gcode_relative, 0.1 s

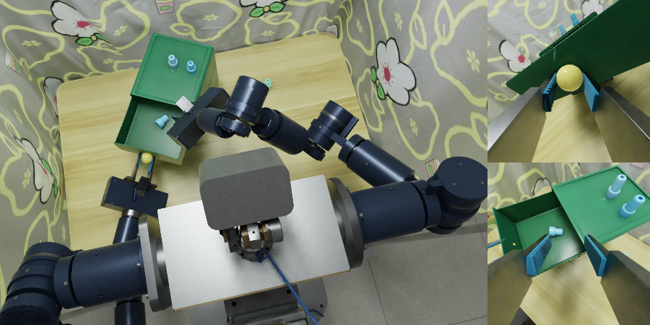R 379 100 283, 52 39 -77, 60 -80 0, 43. L 301 232 190, 93 -32 -19, -37 -77 -52, 31. Camera -36 22 1227, 25 -5 -97, -21 -98 0

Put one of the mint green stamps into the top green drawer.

T1 G91 G1 X36.5 Y-38.1 Z-6.1 A1.3 B0.5 C-5.3 S41.8
T2 G91 G1 X0.0 Y0.0 Z0.0 A0.0 B0.0 C0.0 S0.0
